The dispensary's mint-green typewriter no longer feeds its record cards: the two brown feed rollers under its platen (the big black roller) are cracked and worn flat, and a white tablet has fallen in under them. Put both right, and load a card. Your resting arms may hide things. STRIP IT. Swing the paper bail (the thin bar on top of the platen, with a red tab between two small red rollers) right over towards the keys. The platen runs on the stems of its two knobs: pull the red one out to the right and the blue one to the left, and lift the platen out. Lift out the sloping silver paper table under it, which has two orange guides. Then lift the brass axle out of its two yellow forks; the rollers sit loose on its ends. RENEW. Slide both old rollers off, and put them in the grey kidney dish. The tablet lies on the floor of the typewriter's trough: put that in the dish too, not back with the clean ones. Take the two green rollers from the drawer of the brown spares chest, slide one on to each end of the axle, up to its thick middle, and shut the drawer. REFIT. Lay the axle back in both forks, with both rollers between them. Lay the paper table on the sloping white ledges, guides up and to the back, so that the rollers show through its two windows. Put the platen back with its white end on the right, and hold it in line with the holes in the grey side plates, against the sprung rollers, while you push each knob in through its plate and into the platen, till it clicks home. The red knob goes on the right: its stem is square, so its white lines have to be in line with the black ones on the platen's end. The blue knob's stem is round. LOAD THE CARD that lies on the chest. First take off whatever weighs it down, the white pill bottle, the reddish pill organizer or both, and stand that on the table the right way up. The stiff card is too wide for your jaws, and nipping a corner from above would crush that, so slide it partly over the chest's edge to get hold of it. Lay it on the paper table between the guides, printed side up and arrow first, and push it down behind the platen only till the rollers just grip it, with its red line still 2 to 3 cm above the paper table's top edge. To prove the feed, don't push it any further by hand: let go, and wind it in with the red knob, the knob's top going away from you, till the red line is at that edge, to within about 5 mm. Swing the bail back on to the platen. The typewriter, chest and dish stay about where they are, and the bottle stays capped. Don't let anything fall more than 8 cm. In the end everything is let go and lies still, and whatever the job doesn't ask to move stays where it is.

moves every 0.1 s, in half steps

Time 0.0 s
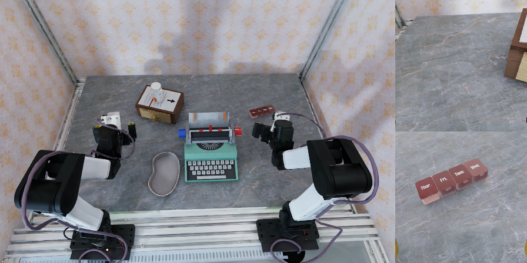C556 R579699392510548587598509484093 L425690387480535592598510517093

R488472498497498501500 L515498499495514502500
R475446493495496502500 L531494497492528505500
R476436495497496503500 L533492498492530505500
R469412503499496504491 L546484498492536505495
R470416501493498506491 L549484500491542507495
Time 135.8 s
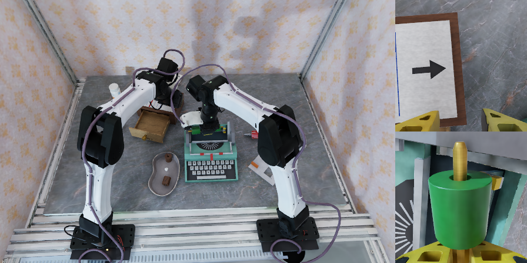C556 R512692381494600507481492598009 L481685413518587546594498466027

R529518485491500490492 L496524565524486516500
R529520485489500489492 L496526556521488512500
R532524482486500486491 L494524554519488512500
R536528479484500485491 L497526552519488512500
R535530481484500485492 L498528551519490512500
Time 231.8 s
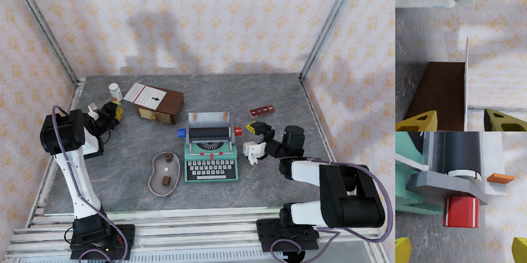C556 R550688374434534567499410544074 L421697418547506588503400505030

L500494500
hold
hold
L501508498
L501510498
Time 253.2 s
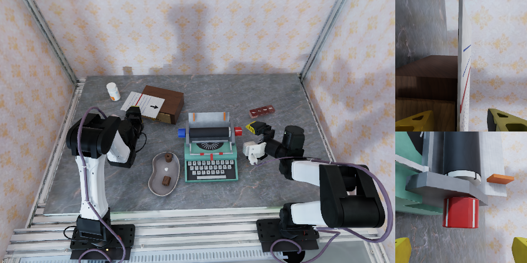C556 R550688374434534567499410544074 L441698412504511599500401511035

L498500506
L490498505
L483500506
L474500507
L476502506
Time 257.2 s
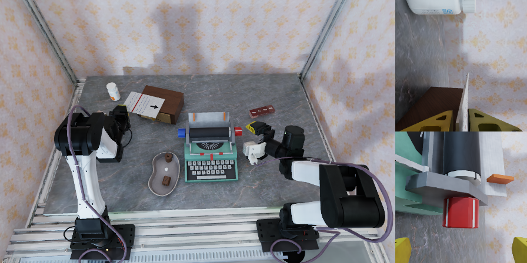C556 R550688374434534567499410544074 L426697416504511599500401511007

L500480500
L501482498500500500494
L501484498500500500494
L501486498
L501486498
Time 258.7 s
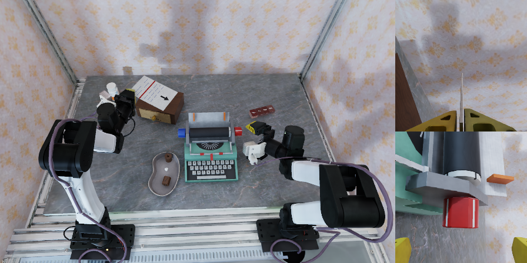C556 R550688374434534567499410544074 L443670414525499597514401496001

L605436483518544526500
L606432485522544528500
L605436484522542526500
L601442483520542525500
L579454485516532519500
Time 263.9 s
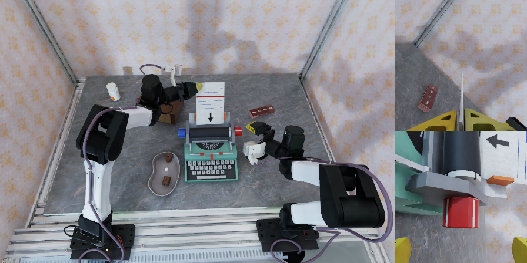C556 R550688374434534567499410544074 L508660411594495534522432430001

L499508504499514485500
L498506506499514485500
L498508506498516484500
L498510506498516484500
L498510506498514484500
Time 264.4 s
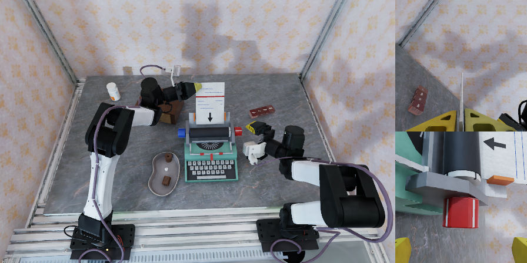C556 R550688374434534567499410544074 L507662412596486525509432428001

L497506501498510489500
L499502497496506494500
hold
hold
L499504504
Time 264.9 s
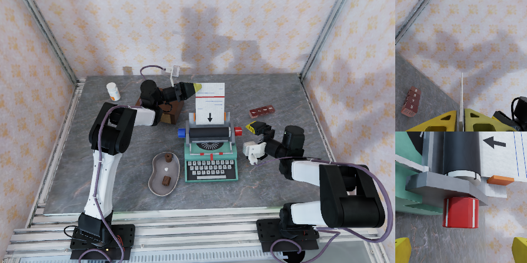C556 R550688374434534567499410544074 L507662412596483521503432427001

L499506504
L499506504
L499506504
L499506504
L499506504
L499506504
L499506504
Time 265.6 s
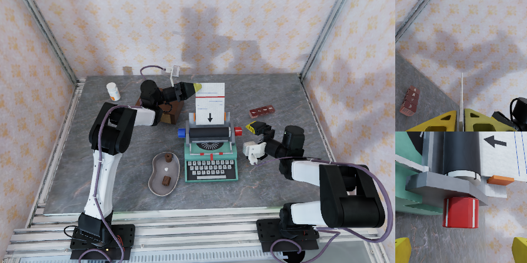C556 R550688374434534567499410544074 L507662412596483521503431428001

L499504504
L499504502
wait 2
L504510495
L506516490
L506524485
L505530482
L502528484
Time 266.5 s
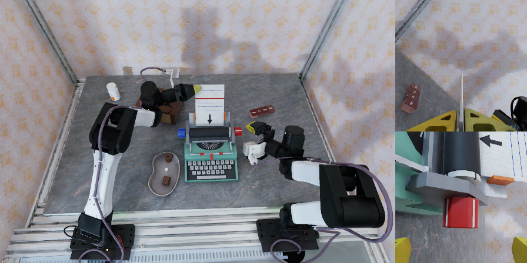C556 R550688374434534567499410544074 L507664411596484521504430429001

L502524484
L505520482
L505518482
L505518481
L506518479
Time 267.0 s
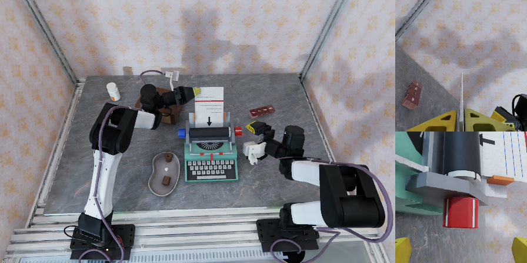C556 R550688374434534567499410544074 L507666410596484522504429429001

L507520477
L507516481
L506512483
L508512486
L508512486
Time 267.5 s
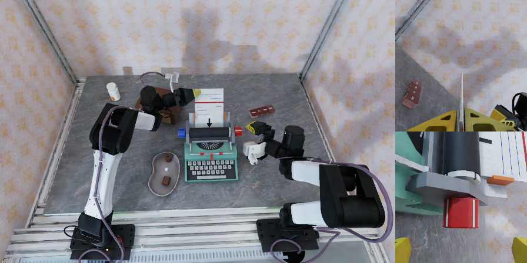C556 R550688374434534567499410544074 L507667409596483522504430429001

L508512486
L507512488
L506510490
L508508490
L507508492
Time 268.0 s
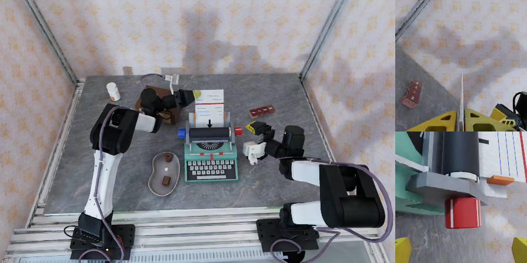C556 R550688374434534567499410544074 L507668408596483522504430428001

L506506496
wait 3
L500500500
L501502498
L501504496
L502504494
L501506496
L500504496
L501504496
L501504496
L501504496
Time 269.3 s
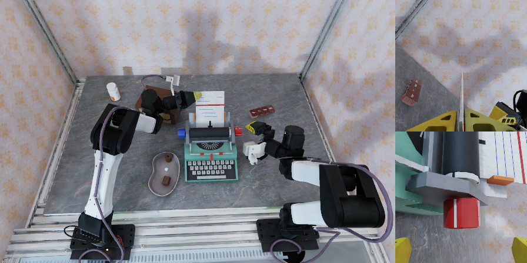C556 R550688374434534567499410544074 L507669407596483522504430428001

L501504496
hold
hold
hold
hold
L500500500500502500526
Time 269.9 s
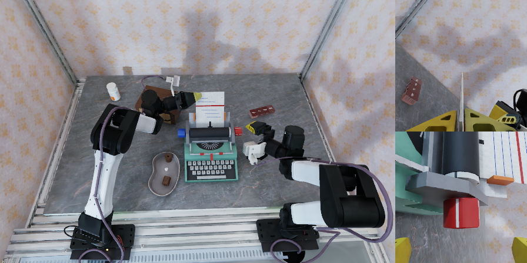C556 R550688374434534567499410544074 L507669407596483522504430429005

L500500500500502500526
L500500500500502500518
L492496503
L489494506
L490494505
L470498501
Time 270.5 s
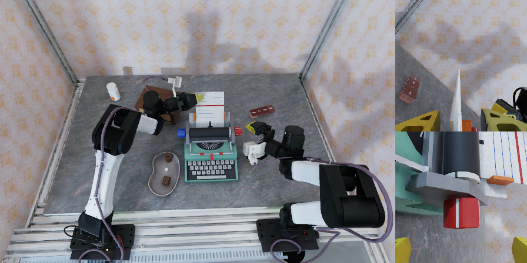C556 R550688374434534567499410544074 L509670406596484521503430429026

L443502497501498498500
L427496483499496504500
L422486468496494511500
L459446450495494519500
L495394440501492526500
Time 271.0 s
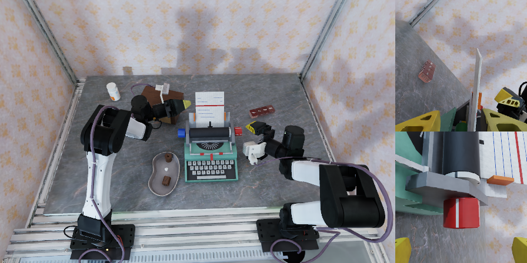C556 R550688374434534567499410544074 L496674403596493528513425436026

L512388451506494524500
L523414451497490531500
L522458455483482538500
L521490450469476546505
L517490444471474549505
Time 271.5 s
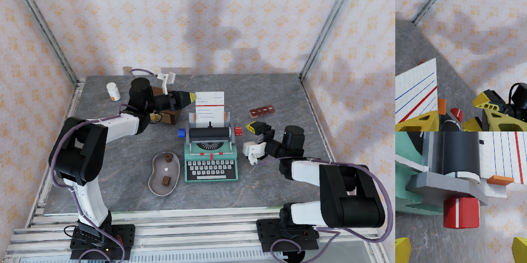C556 R550688374434534567499410544074 L502656393594510533529428437029

L512494440474472552500
L509496443475470553500
L507494447478470552500
L504488446481470550500
L499488446483470549505
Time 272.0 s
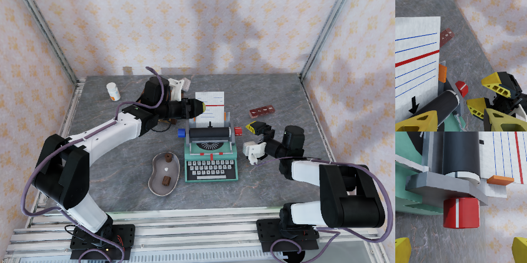C556 R550688374434534567499410544074 L508659381581543540558433454031

L496490443485470550505
L494492444486470548500
L491492441486470548500
L488494442485468546500
L487502444485466546500
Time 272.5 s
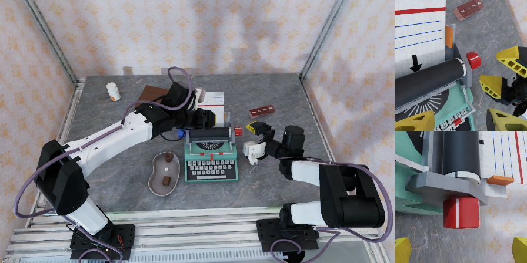C556 R550688374434534567499410544074 L513661369560568543580450467034

L488520446482464547500
L488542448481464550500
L484558447478464552500
L481562443480464552500
L480562447483464549500
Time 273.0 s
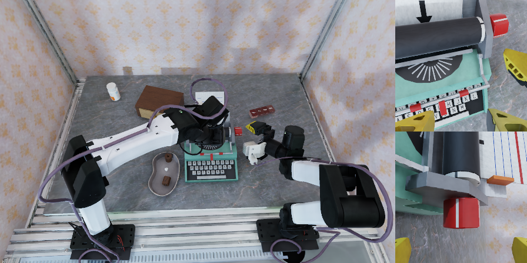C556 R550688374434534567499410544074 L518671358531586540595473484034

L481562450487466546500
L476548463490470537500
L474550467491472535500
L477550472492474531500
L481538478496478526500
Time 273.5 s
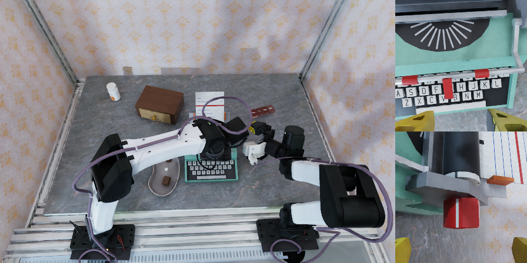C556 R550688374434534567499410544074 L519686350508594534600493497034

R486506509504500500500 L478532490498484521500
R473512520511500500500 L475520503501486515500
R475510520511500500500 L477504510503488510500
R477504526513504501500 L479506511503490508500
R483494528515506501500 L481508510503492508500
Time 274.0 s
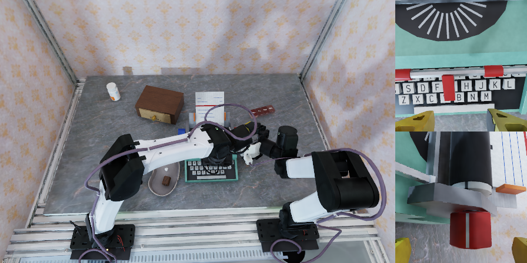C556 R545692377433533566498409542074 L519691349502595533600498501034

R484496526513506501500 L479510511503494508500
R489494524510506502500 L478516513503494508500
R493488525510506502500 L478520513503494508500
R493486523510504502500 L478522513503494508500
R491488522508504501500 L480522514503494508500
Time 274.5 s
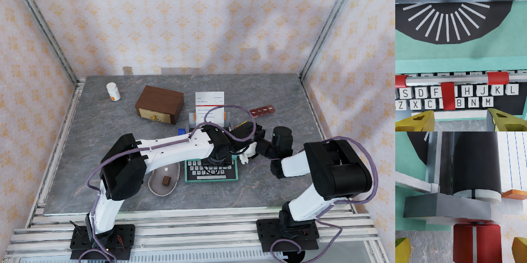C556 R543694379433532568498409541074 L519694350502594533600497501034

R491486524508504501500 L480520514503494508500
R491488524506504502500 L479520516503494508500
R494488521506504502500 L478514513502496507500
R496488516506504502500 L477510510501496509500
R498488512506504500500 L478506507501496509500
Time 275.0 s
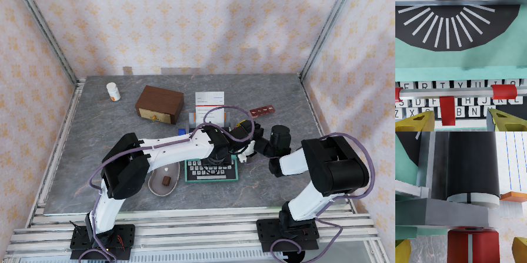C556 R542694380433531568498408540074 L519696351502594533600497503034

R498488512506504500500 L479504505501496509500
R498490512 L480502503501498509500
R498490510 L480502503502498507500
R498492510 L481502504502498507500
R501494509 L482502502502498507500
